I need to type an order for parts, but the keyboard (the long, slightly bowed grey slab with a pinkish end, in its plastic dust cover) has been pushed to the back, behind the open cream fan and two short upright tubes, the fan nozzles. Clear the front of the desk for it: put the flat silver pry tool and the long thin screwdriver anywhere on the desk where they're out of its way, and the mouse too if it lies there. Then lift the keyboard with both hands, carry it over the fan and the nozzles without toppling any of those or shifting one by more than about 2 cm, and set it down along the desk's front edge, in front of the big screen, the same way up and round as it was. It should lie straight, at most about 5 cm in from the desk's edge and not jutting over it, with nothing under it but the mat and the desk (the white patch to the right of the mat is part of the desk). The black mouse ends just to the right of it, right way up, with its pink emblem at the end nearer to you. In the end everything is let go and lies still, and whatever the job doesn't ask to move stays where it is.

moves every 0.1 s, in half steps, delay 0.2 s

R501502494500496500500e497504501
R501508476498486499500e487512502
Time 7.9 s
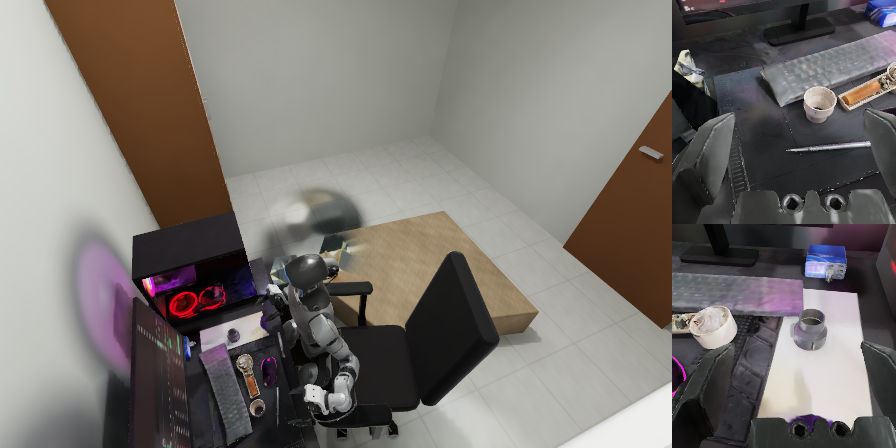C543 R416809440418523448446500584084e491786487 L461797346404528495494496600084e513805385

R503516454499472497500e471524503
R510524433500458496500e457534505
R518530417501446494500e444540505
R525534409504438493500e429544502
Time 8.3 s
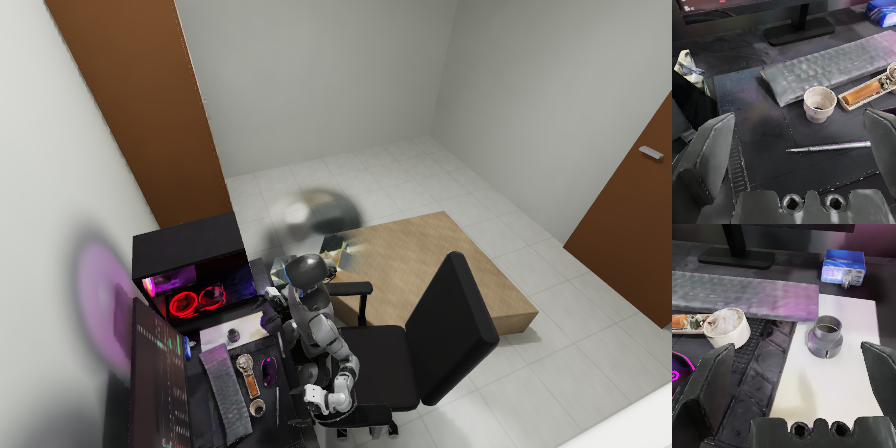C543 R416810434424522439437500578084e487790487 L461797346404528495494496600084e513805385

R529538409508432493500e418542498
R534538416511428492500e409538493
R536538426515428492500e405530487
R533534441517430493500e403522483
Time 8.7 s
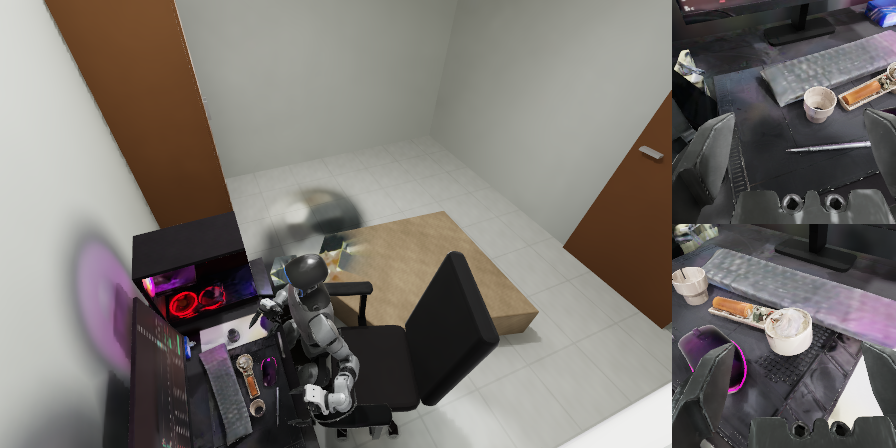C543 R419815418454525415412499548084e474797487 L461797346404528495494496600084e513805385

R528532456522436493500e405514480
R520526470523444494500e412504479
R512520481523452494500e422498477
R506514489521462495500e434494479
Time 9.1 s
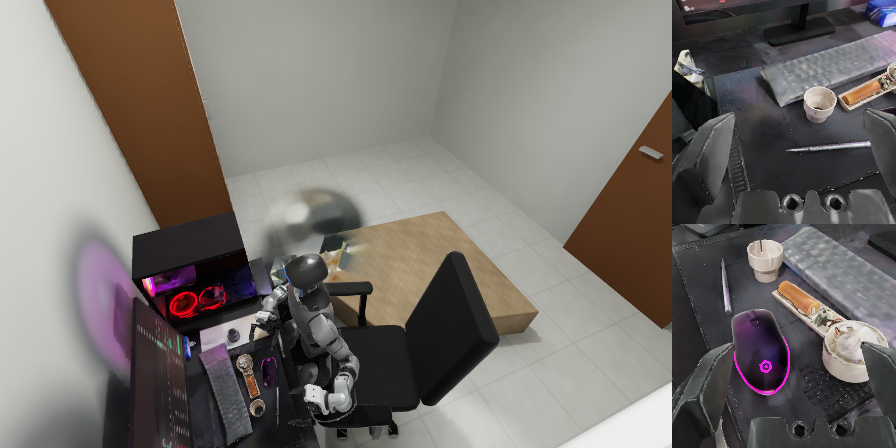C543 R425819406493534406400498506084e457801484 L461797346404528495494496600084e513805385

R500510496515474497500e449492485
R497504501511484497500e469494491
R495500502505492498500e484496496
R493496501
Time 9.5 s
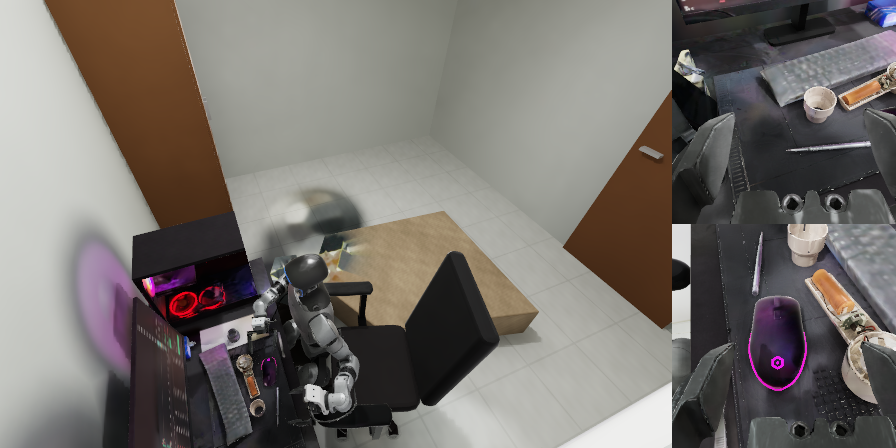C543 R426822404515545412401500483084e446801480 L461797346404528495494496600084e513805385

R491494500
R489494499
R489494499
R491494500
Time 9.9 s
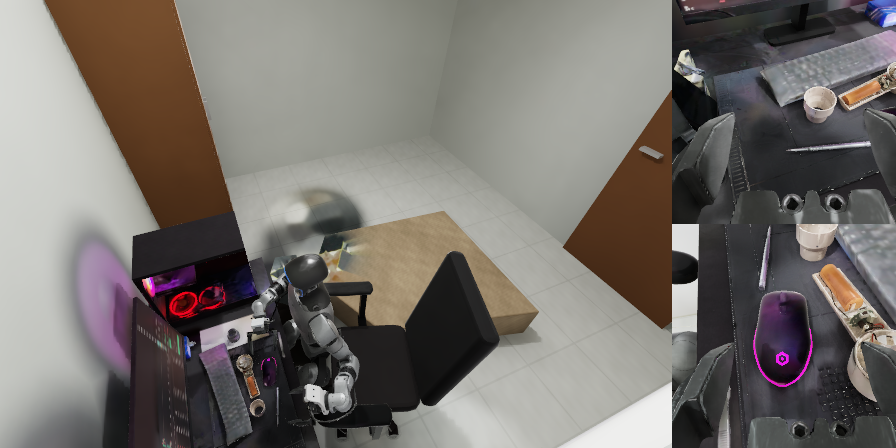C543 R427822404518546413402502481084e445801480 L461797346404528495494496600084e513805385

R496496500
R498496499
R498498499
hold
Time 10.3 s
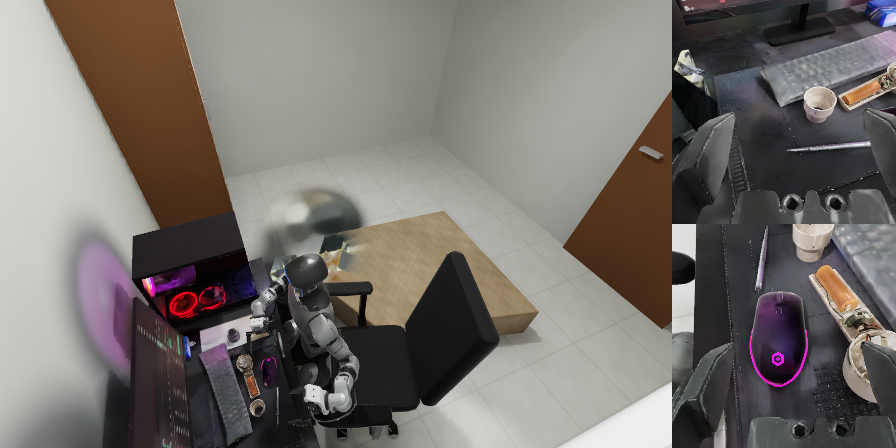C543 R426822404517546413402501481084e444801480 L461797346404528495494496600084e513805385

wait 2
R510524485510500503488
R523548469518500505488
R521546477518500505493
R524552476521498504500
R525554474522498505500
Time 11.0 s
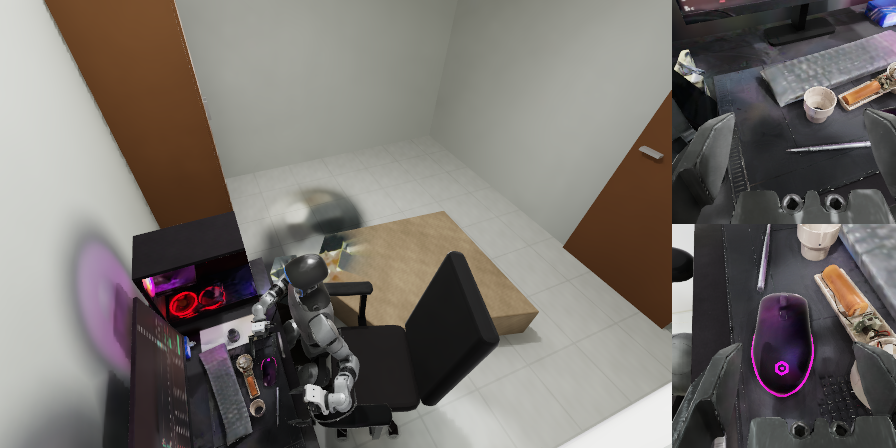C543 R428825401518550415402501480073e443801477 L461797346404528495494496600084e513805385

R521548477521498504500
R516544481512498502500
R510540480506500501500
R509538478
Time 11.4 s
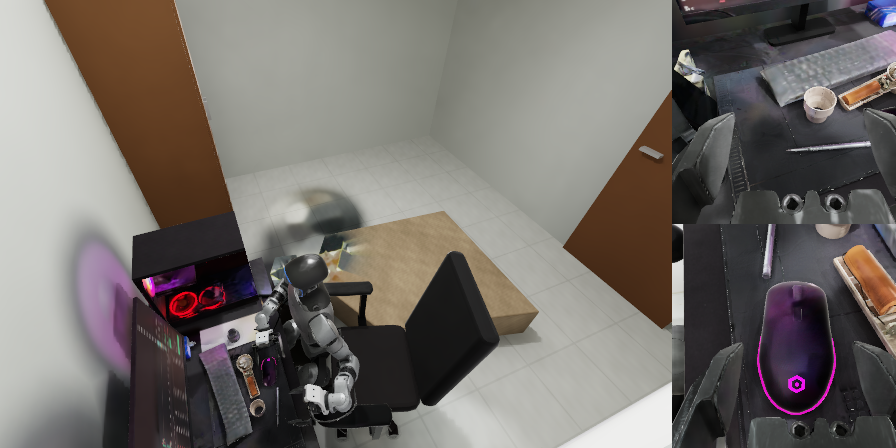C543 R431832396517559421402501480073e443803472 L461797346404528495494496600084e513805385

R507532481
R507524486
R506514492501498503474
R505506496501498503474
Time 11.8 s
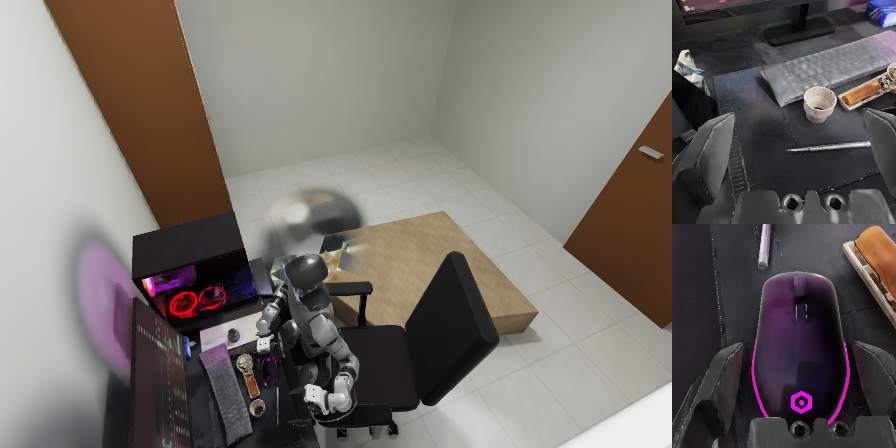C543 R432838394517560422402502481073e443804469 L461797346404528495494496600084e513805385

R505502496499498502486
R505500496499498502490
R504500497500498500490
R504502497500498500490
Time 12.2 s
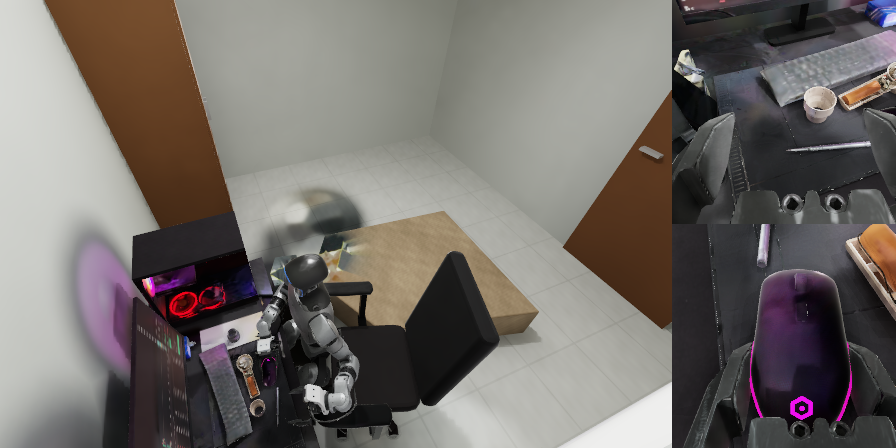C543 R432839393516561422402502481057e443804468 L461797346404528495494496600084e513805385

R504486497
R503468499
R503470499
R501482498
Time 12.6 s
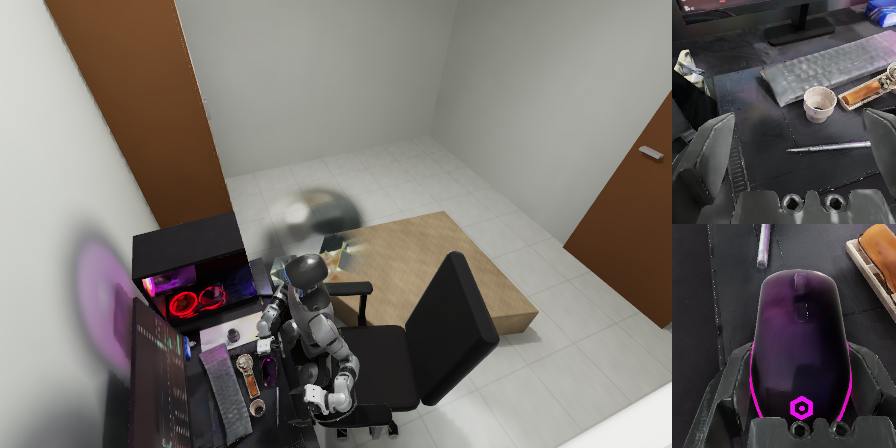C543 R432839393516561422402501480057e443804468 L461797346404528495494496600084e513805385

R498494499
R498494499
R498494499
R498494499
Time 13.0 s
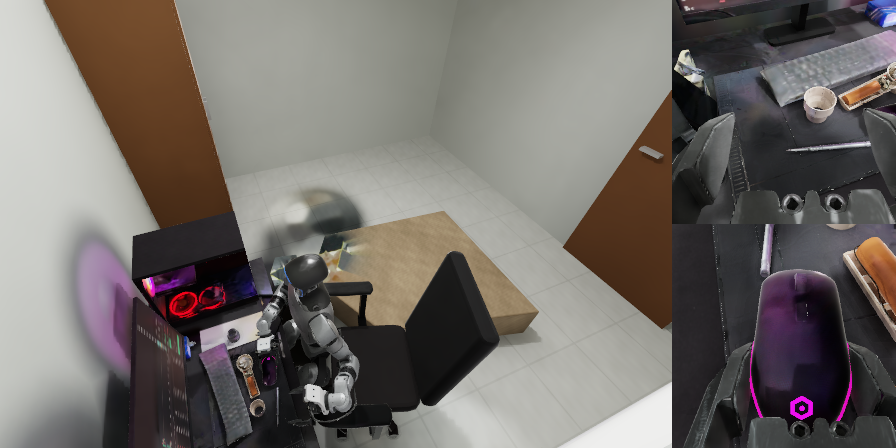C543 R432836393516561423402501480057e443804468 L461797346404528495494496600084e513805385

R498496499
hold
hold
hold
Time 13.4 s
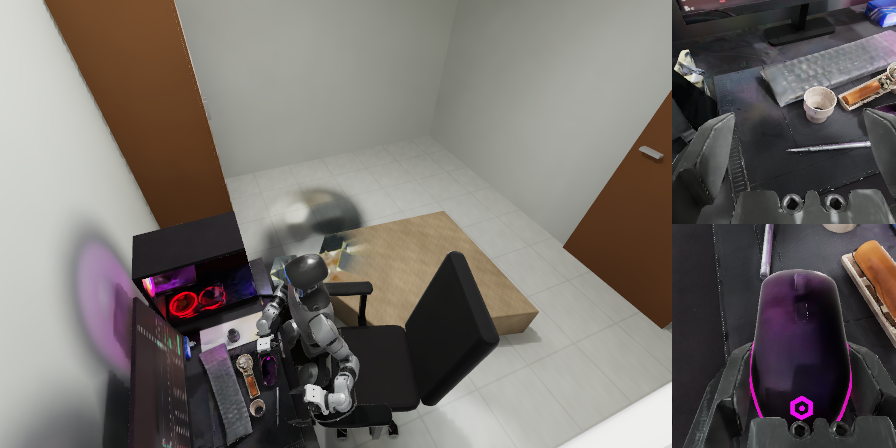C543 R432836393516561422402501480057e443804469 L461797346404528495494496600084e513805385

hold
R492500529502504501490
R486498558500508500490
R483494577498510499490
R490488545496504500490
R487486543496506500490
R485490555496510500490
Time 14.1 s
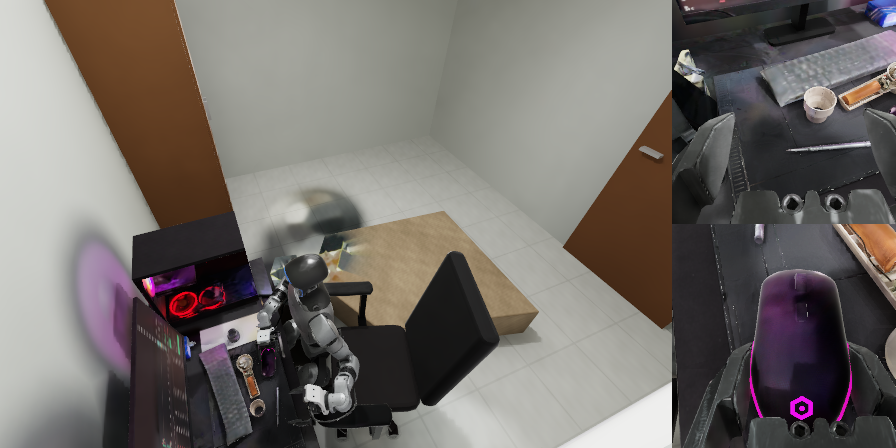C543 R430836403512562423401501485057e446802477 L461797346404528495494496600084e513805385

R480492573496514498490
R484490544496508500490
R481490544496512500490
R479496557498518499490
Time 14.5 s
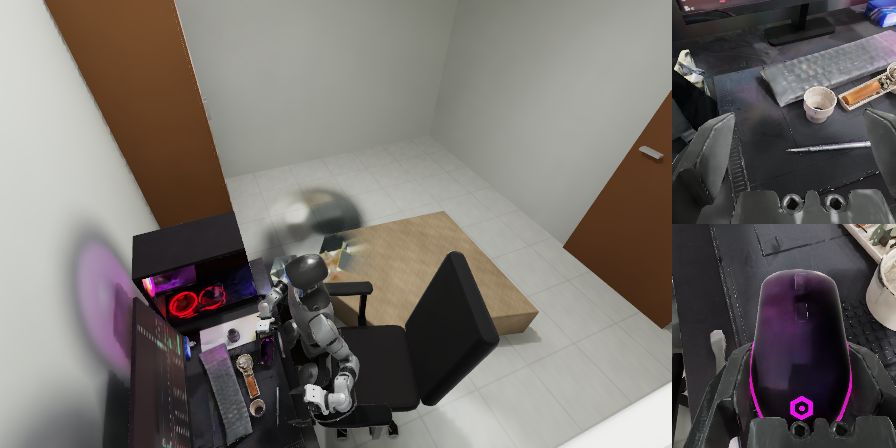C543 R427835413508562422400500490057e449799485 L461797346404528495494496600084e513805385

R474498577498524499490
R478494547497516501490
R475494548497524501490
R470500561498532499490
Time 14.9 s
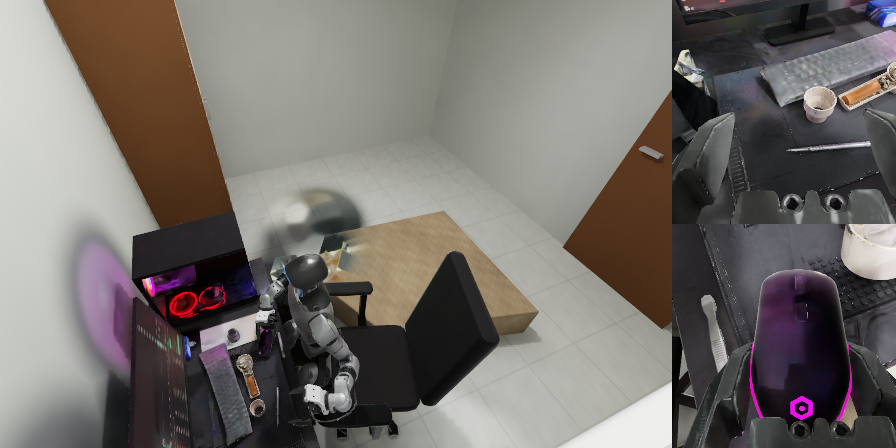C543 R424835423500561421400501500057e454796491 L461797346404528495494496600084e513805385

R477502558500530500490
R471498551499532502490
R472502553500538500490
R473504556498546499490
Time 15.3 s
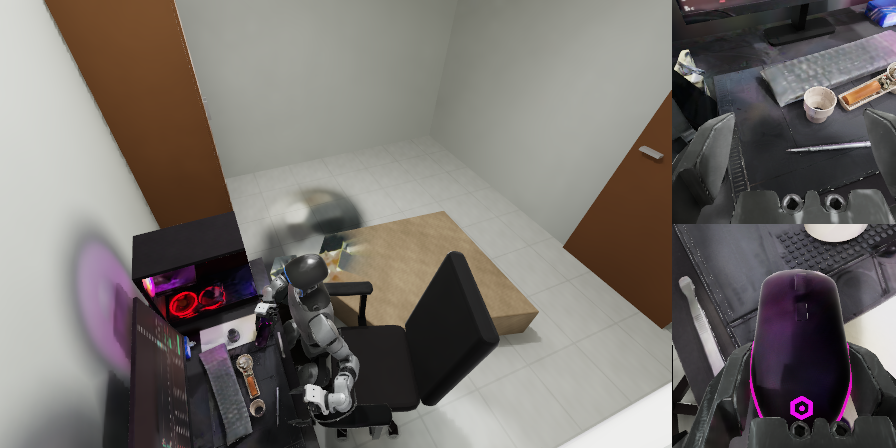C543 R420835432488561422401501516057e460793494 L461797346404528495494496600084e513805385

R473504551499548502490
R476504546499548502490
R479504545500546500490
R484506544500546500490
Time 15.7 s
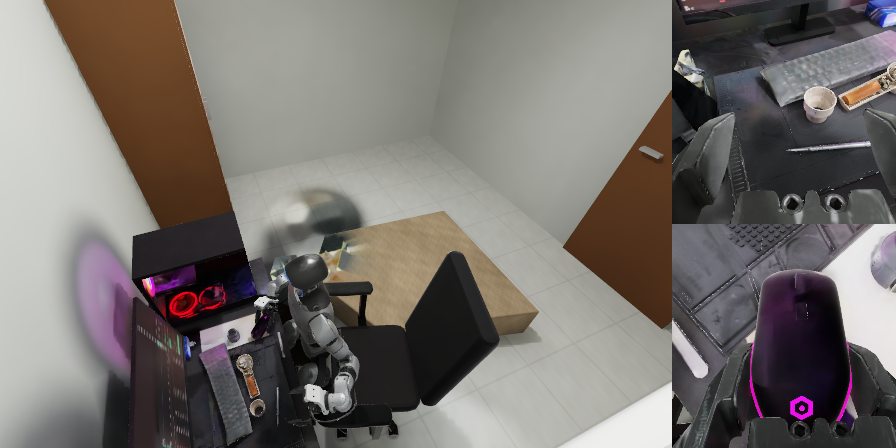C543 R416836441468561427409501541057e467792495 L461797346404528495494496600084e513805385

R485508542501546498490
R487508538501548498490
R490508540503548499490
R496508538503546499490
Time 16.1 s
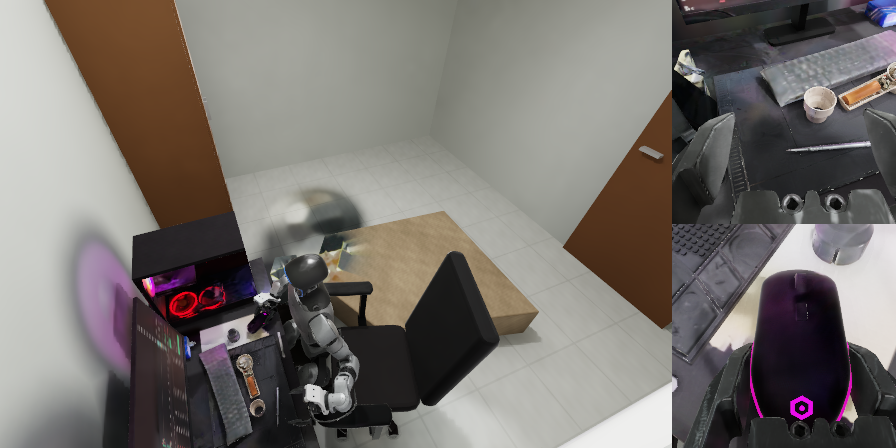C543 R412836447449559438423500564057e474793492 L461797346404528495494496600084e513805385

R496510538503546499490
R497510537502546496490
R499512538502546496490
R502518526502530496490
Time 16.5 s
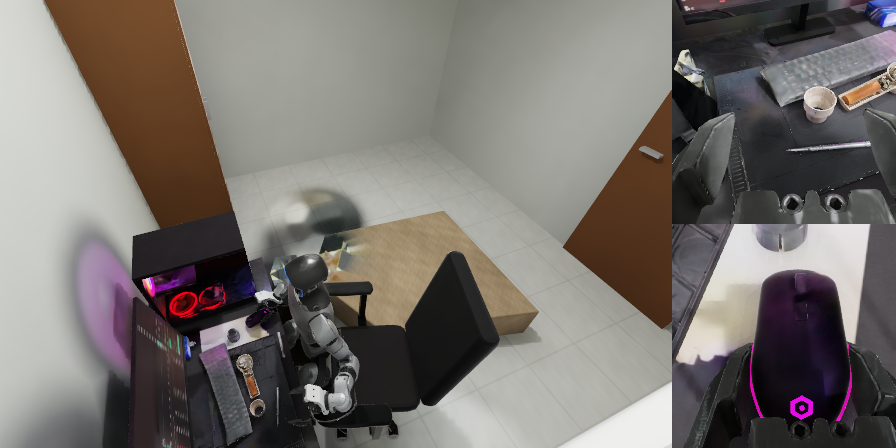C543 R410837452433559455445501583057e480794487 L461797346404528495494496600084e513805385

R506526514502514496490
R509522509504502497516
R510514503502500496516
R510510503502500496511
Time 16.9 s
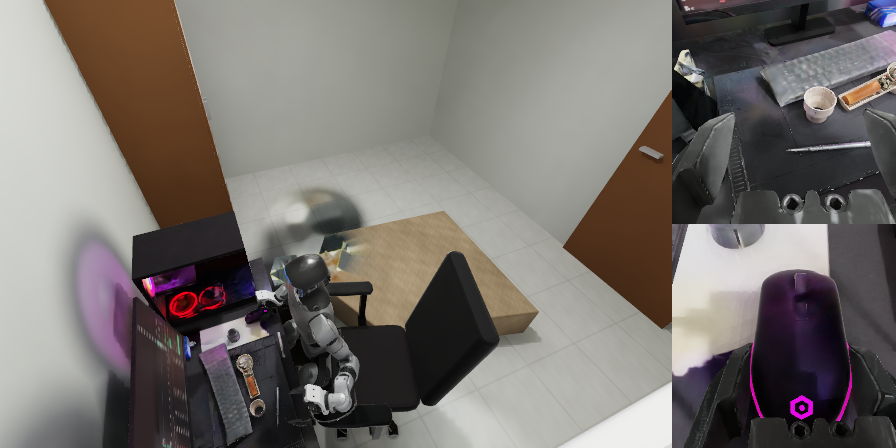C543 R409839456427559466459501591059e483796483 L461797346404528495494496600084e513805385

R512512504
R513512505
R512510504
R508506502
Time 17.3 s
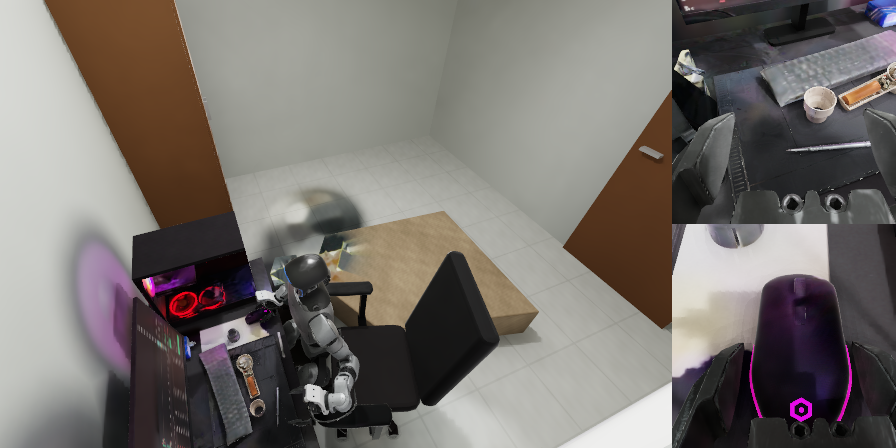C543 R409839456427559466459501591072e483796483 L461797346404528495494496600084e513805385

R510484503
R512464506
R505440503
R496428500
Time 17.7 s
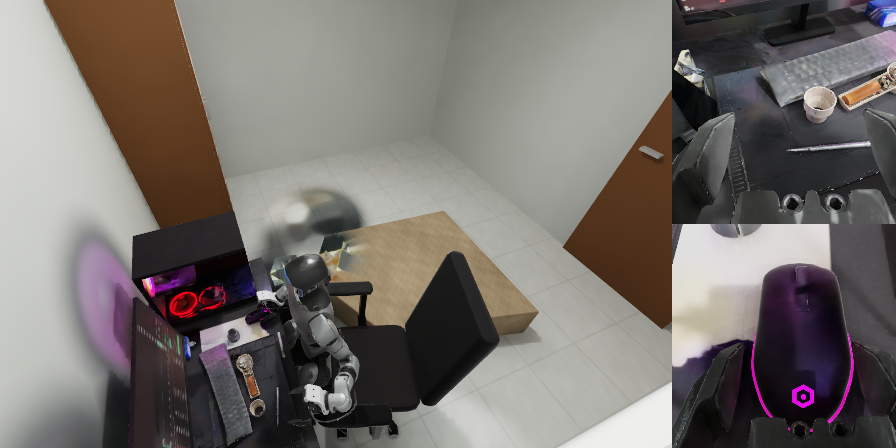C543 R411839456428561467459501591072e483795484 L461797346404528495494496600084e513805385

R496450498
R500476500
R501494503
hold
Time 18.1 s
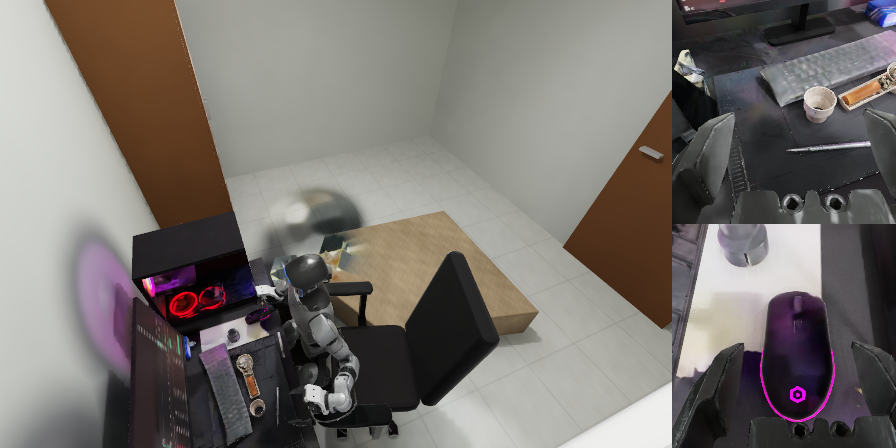C543 R411829456427560467459500591072e484793486 L461797346404528495494496600084e513805385

hold
hold
R498496486497492501500e494502503
R497490444493472505500e475506514
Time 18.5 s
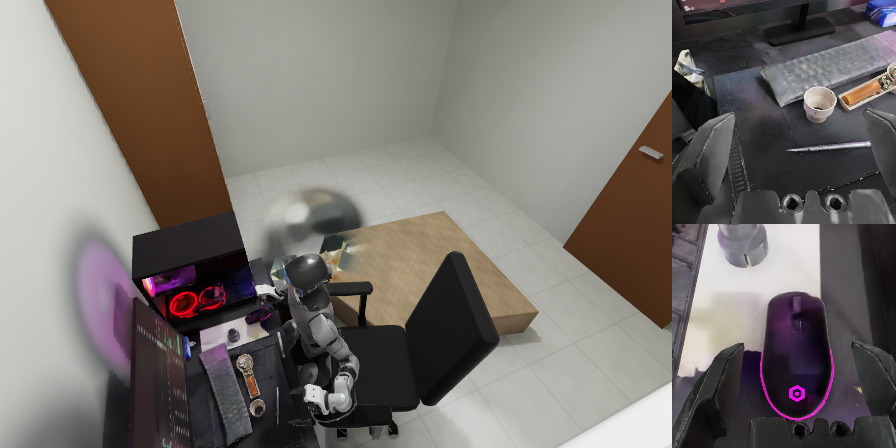C543 R411829456428560467459501591072e484793486 L461797346404528495494496600084e513805385

R503482391486442509500e446510526
R525478348486414509500e419512535
R559482339490394506500e398506535
R593492356498382504500e386494533
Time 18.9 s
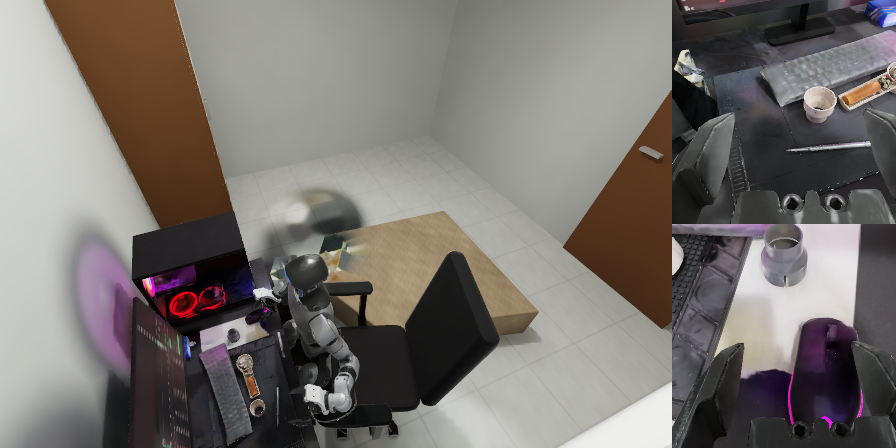C543 R410826445434556449440501580072e478794489 L461797346404528495494496600084e513805385

R614510397511382501500e384480528
R618526446521388499500e388466521
R607538494530400498500e400456514
R585542528533418497500e418452509
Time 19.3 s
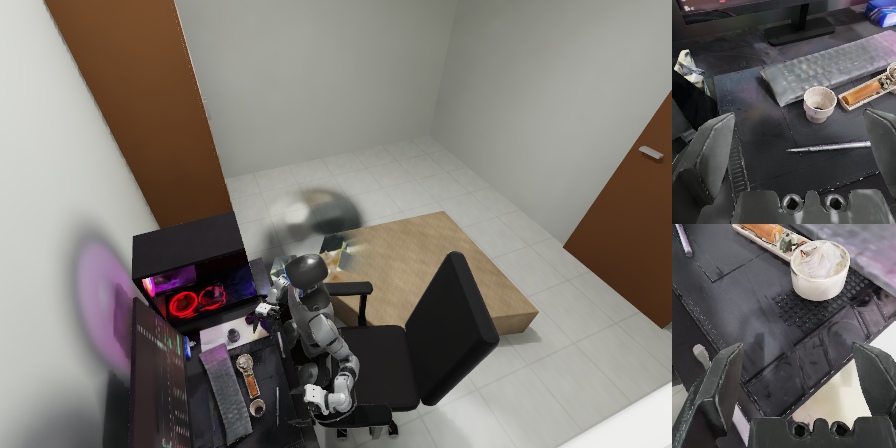C543 R424824422481555419402497521072e457792495 L461797346404528495494496600084e513805385

R558536541530440498500e441458505
R533524535522464498500e465472502
R515512519510484498500e487488500
R503504506503494499500
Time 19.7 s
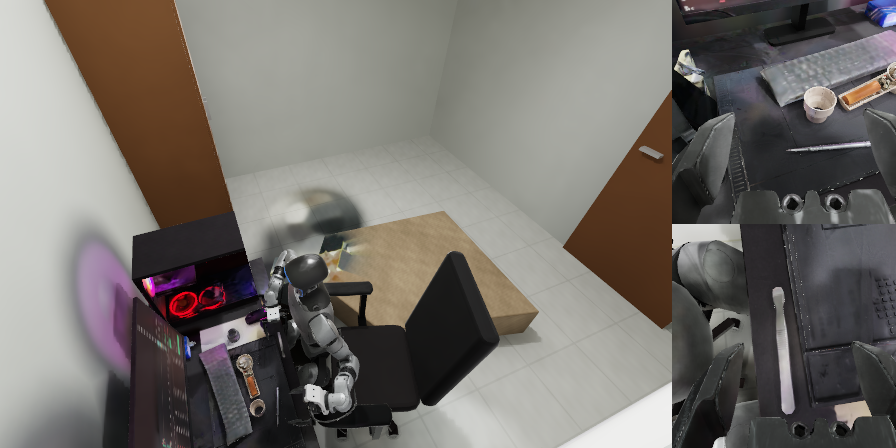C543 R438830425518570431404499473072e443785497 L461797346404528495494496600084e513805385

R496502500
R493502501
R493500501
R494500499
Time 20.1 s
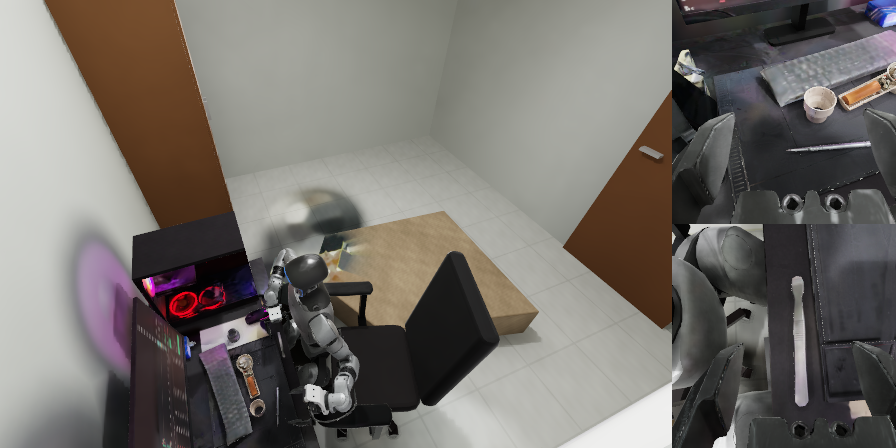C543 R440831427523571433405501469072e442783497 L461797346404528495494496600084e513805385

R494500499
R496500500
hold
hold
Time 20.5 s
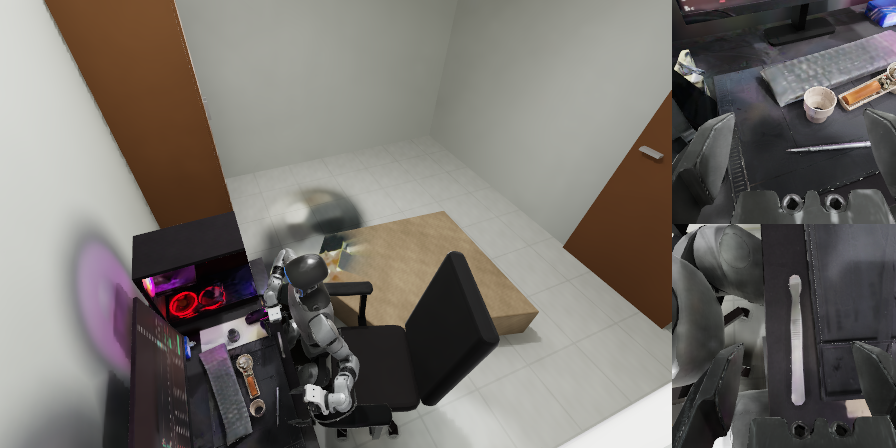C543 R439831427523571434405500468072e442783497 L461797346404528495494496600084e513805385

R501518494500500500460
R503536486500500500460
R506550480502500501469
R507554483502500501488
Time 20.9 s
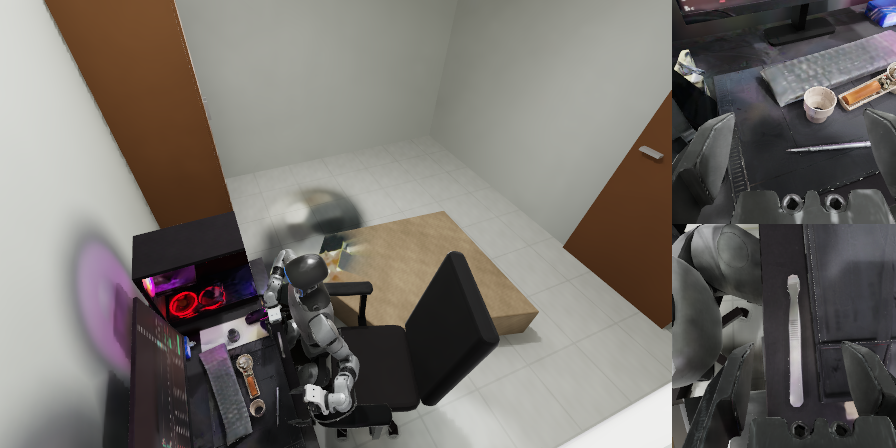C543 R439833426522571433405500468049e442785496 L461797346404528495494496600084e513805385

R506548492
R504538497
R502522501500500500490
R500510500500500500490
